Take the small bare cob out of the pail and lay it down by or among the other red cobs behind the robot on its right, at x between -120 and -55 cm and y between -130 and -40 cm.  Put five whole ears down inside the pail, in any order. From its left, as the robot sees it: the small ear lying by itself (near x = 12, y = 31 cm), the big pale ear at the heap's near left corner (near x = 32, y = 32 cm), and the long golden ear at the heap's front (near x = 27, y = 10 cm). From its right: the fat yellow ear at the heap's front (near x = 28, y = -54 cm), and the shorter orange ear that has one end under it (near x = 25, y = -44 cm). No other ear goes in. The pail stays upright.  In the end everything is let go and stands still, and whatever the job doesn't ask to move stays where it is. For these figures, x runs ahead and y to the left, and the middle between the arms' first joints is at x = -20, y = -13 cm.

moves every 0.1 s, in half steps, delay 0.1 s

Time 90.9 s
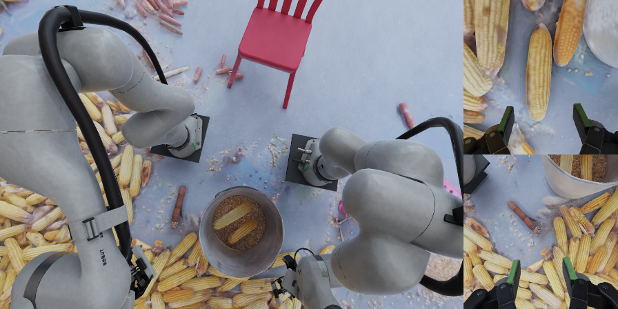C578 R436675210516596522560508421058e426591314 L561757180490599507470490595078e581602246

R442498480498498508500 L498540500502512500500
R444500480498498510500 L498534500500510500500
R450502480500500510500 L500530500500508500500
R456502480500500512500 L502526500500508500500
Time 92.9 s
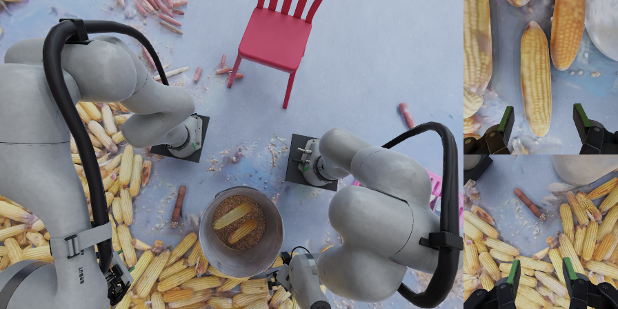C578 R422675207513597523560510421058e428591310 L560767181493599510479488597078e577609239

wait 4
L502528500496500502500
L504552500494500502500
L508570502492500502500
L510562504
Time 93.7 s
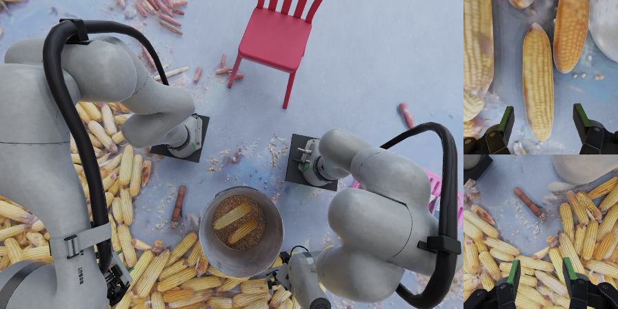C578 R422675207513597522560510421058e428591309 L560770180491599508479491597078e577610237

L508556504
R502500504 L502546498
R502500504 L496538494
R502500504 L496536492
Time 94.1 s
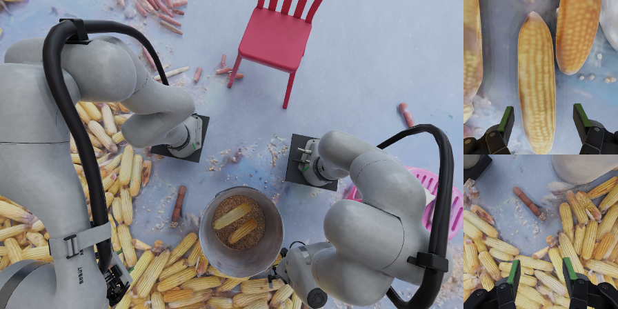C578 R422674207513597522560510421058e428591310 L562778181492599506479492597078e576615231

R502502504 L496532494
R502504504 L498530494
R502504502 L498526494
L498524494
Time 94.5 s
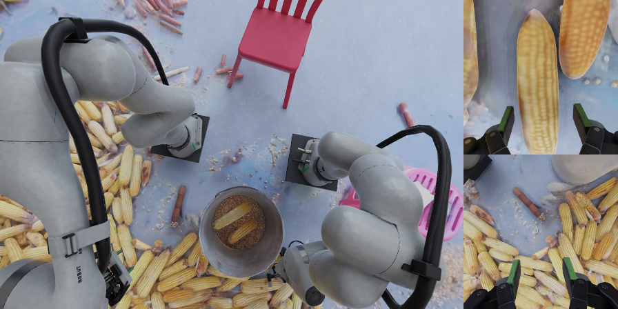C578 R422674207514597522560509421058e428591310 L561782181492599506479492597078e576618228

L496522494
L496520496
L496514496
L498510496
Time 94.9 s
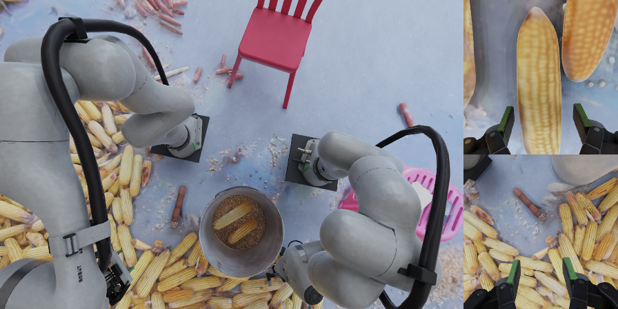C578 R422675207514597522560509421058e428591310 L561784181492599506479492597078e576620227

L498506496
L498506496
L498504496
L498504498
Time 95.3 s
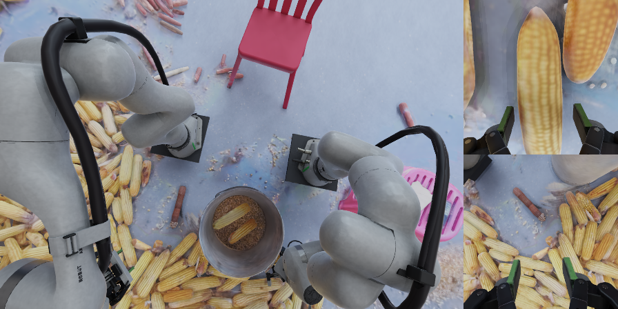C578 R422675207514597522560509421058e428591310 L561785181492599506479492597078e576621226

L500504498
hold
hold
hold
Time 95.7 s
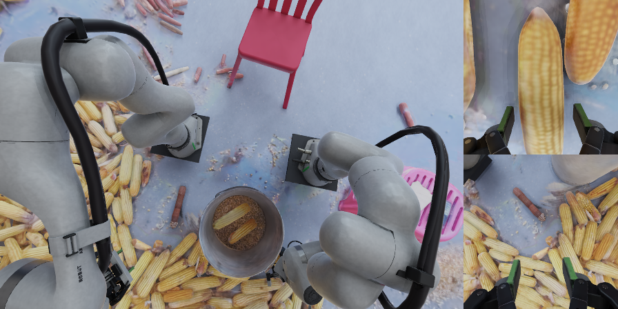C578 R422675207514597522560509421058e428591310 L561785181491599506479492597078e576621226

hold
hold
L500498500498500500460
L500498500498500500460
L500498502500500500460
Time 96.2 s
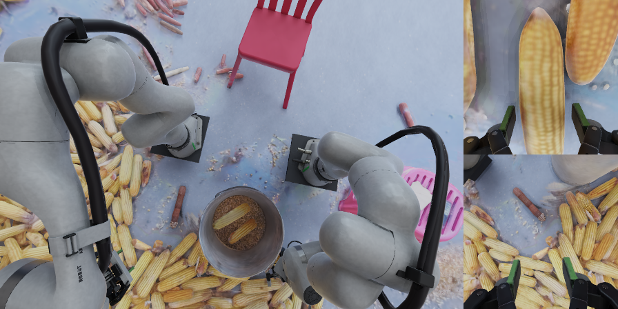C578 R422675207514597522560509421058e428591310 L561785180491599506479492597075e576621226

L502498504500500500460
L502498504500500500460
L502498504500500500460
L502468502500500500460
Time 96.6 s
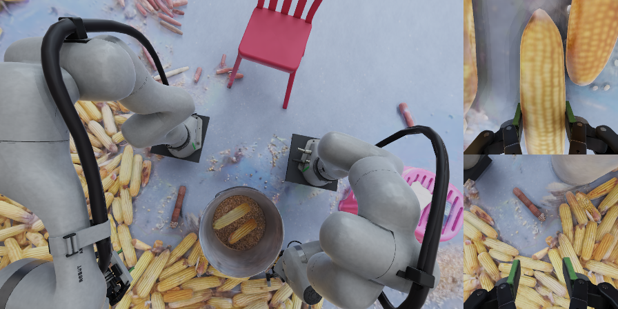C578 R422675207514597522560509421058e428591310 L561785180491599505479493597052e576621226

L502440500502500500460
L504398500504500498490
L502360502508500498490
L498368506508498498490
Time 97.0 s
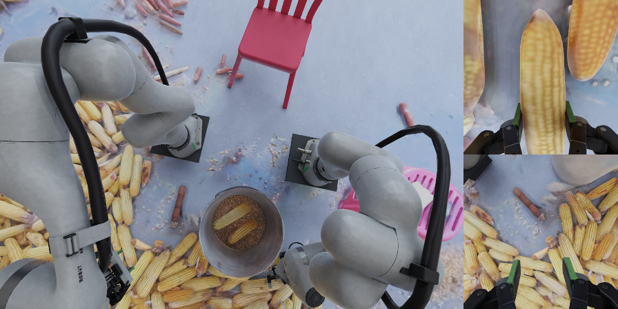C578 R422675207514597522560509421058e428591310 L562783179491599505479493598052e576620227

L494390514508496498490
L496428522506496498490
L500460524506498496490
L502476522506498496490
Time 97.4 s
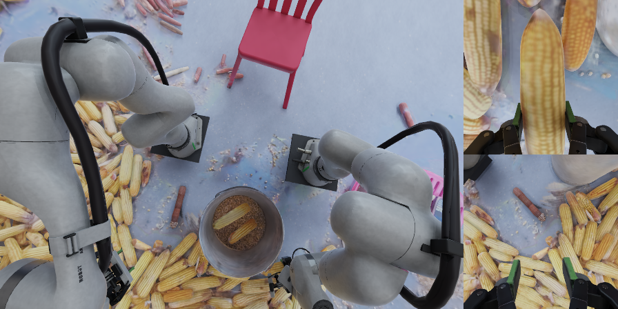C578 R422675207514597522560509421058e428591310 L561768177491599507480492598052e578610237

L500482516506498496490
L498480512506496498490
L498480510
L496480506
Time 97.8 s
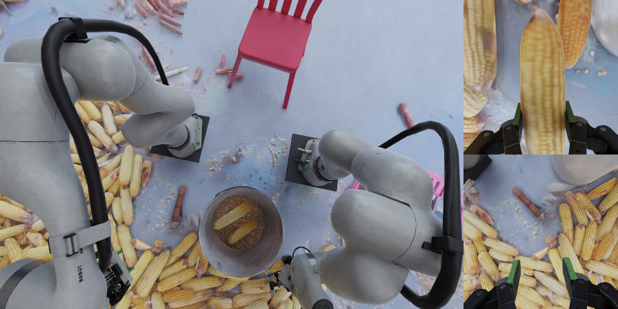C578 R422675207514597522560509421058e428591310 L562768179492599508480490597052e578609238

L496482504
L498488502
L500496502
hold
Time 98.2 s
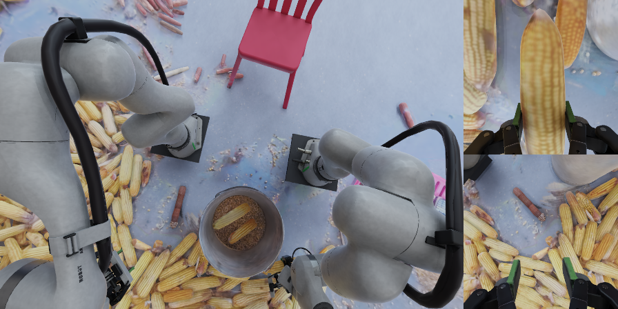C578 R422675207514597522560509421058e428591310 L561765179492599509478489597052e578607239

L502504502
L502504500
hold
L500502496
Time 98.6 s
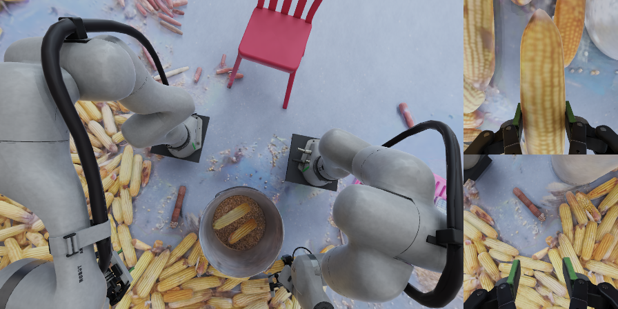C578 R422675207514597522560509421058e428591310 L561765180492599510478489597052e579607240

L500502496
L500502496
L500502496
L500502496
L500472496498494500490
L500442496498486502490
L498394498498474504490
L496356504498466508490
L496330512498462510490
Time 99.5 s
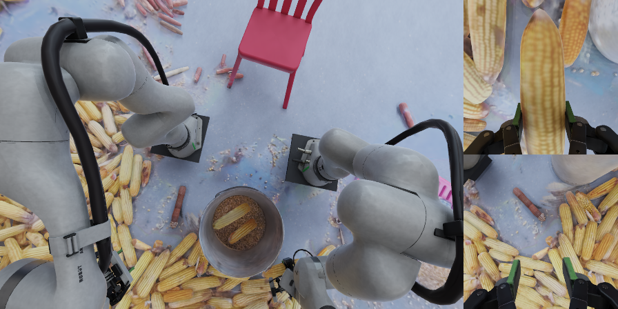C578 R422675207514597522560510421058e428591310 L562758178491599508471490595052e581604244

L496318520498460510490
L496316524498458510490
L496320526498456510490
L490326530498454510490
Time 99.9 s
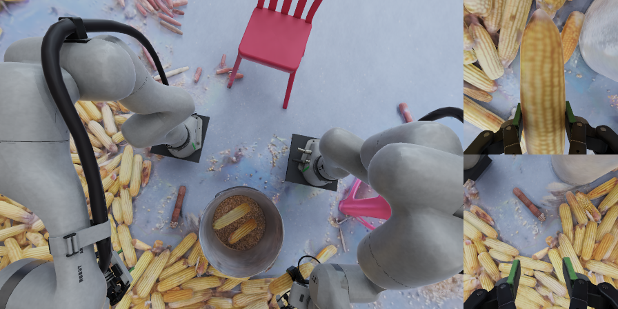C578 R422675207514597522560510421058e428591310 L561734177487599504453490588052e593594260

L484330532498450510490
L474344536500446510490
L468356538500444508490
L460378542500444506490
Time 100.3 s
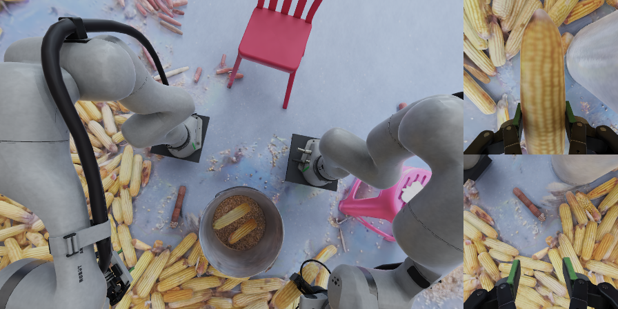C578 R422675207514597522560510421058e428591310 L559710180482598500433488573052e605590278

L454394544502444504490
L450412548502442504490
L446424548502442504490
L442438550502442502490
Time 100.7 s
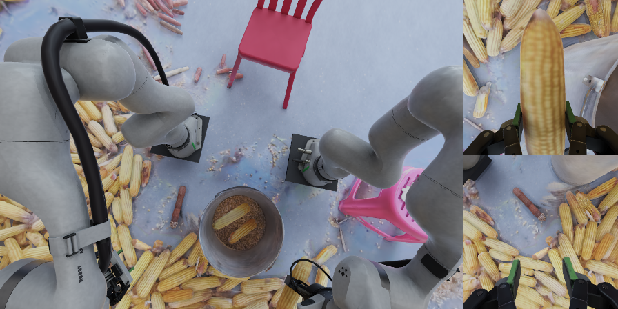C578 R422675207514597522560509421058e428591310 L552696185480598496417485554052e610590290

L440446552504442502490
L434456553504442502490
L432462553504442502490
L426470555506442502490
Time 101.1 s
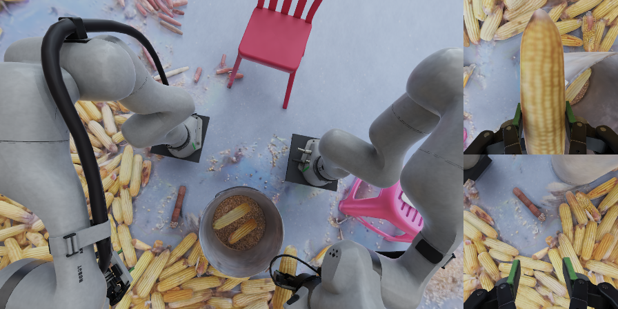C578 R422675207514597522560509421058e428591310 L543688192481598492405484528052e612591298

L424476557506442504490
L420482557506442506490
L418486557508444506490
L418492555508444506490
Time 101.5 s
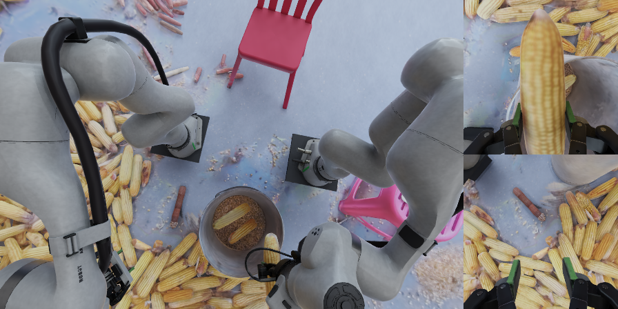C578 R422675207514597522560509421058e428591310 L531685202485598489401484496052e610592303

L416494555508446504490
L414500553508446504490
L412502551508446502490
L412514549510448500490
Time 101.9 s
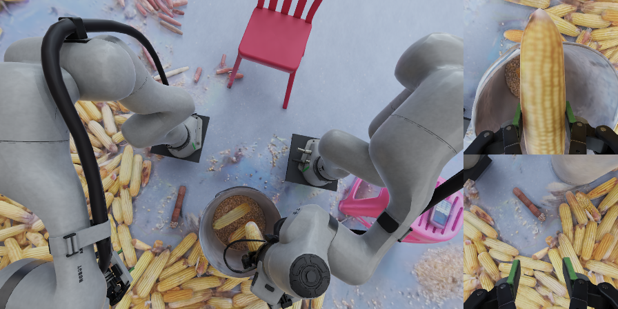C578 R422675207514597522560509421058e428591310 L521686212488598488406484469052e607592305

L410526545512450500490
L416548537514458496490
L422564529516464494490
L428572523516468494490
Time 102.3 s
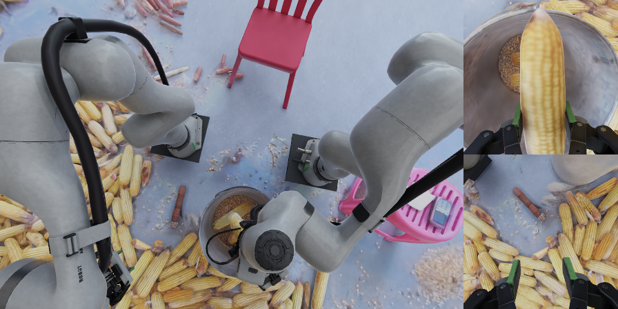C578 R422675207514597522560509421058e428591310 L512691220493599489416488447052e602592304

L440582510514478492490
L448586498512486492490
L454590492510492492490
L456594488508496496490
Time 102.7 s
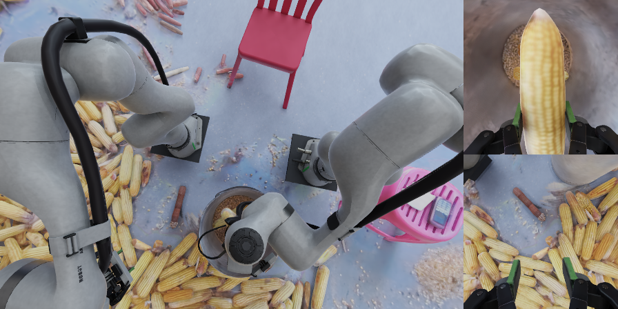C578 R422675207514597522560509421058e428591310 L509702224501600494422497437052e596591297

L456596488506498500490
L458598490506500504490
L460600492504500506490
L464602494504500506490
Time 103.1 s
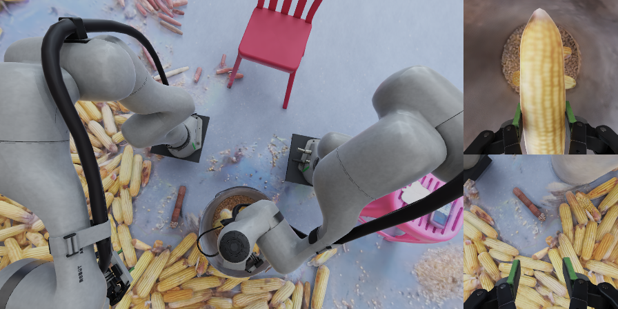C578 R422675207514597522560510421058e428591310 L508716223506600497424503436052e589590284

L466602498502500508490
L468604500502500508490
L468604500502500508490
L470604500502500508490
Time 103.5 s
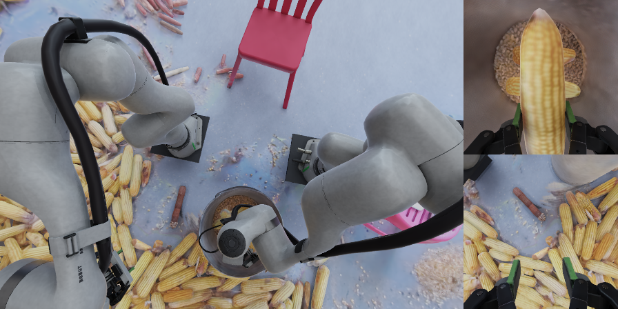C578 R422675207513597522560510421058e428591310 L507732223507600497423503436052e583593270

L466604500504498508490
L462602502504498510490
L458594504504498508490
L456576504504500508490
